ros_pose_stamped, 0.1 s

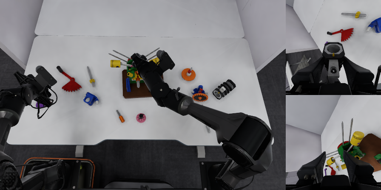R 411 5 218, 84 31 -44, -21 -56 -80, 53. L 316 406 163, 53 21 -82, -57 -62 -53, 54. Camera -1 3 849, 39 -1 -92, 1 -100 2
right_pose: {position: {x: 0.4111, y: 0.0049, z: 0.2177}, orientation: {x: -0.790, y: 0.307, z: -0.396, w: 0.353}}
right_gripper: {position: 0.0527}
left_pose: {position: {x: 0.3158, y: 0.4056, z: 0.1631}, orientation: {x: -0.875, y: 0.379, z: -0.210, w: 0.214}}
left_gripper: {position: 0.0538}

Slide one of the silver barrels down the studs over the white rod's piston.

right_pose: {position: {x: 0.4138, y: 0.0285, z: 0.2143}, orientation: {x: -0.733, y: 0.402, z: -0.397, w: 0.379}}
right_gripper: {position: 0.0520}
left_pose: {position: {x: 0.3471, y: 0.3848, z: 0.1999}, orientation: {x: -0.875, y: 0.314, z: -0.307, w: 0.202}}
left_gripper: {position: 0.0131}
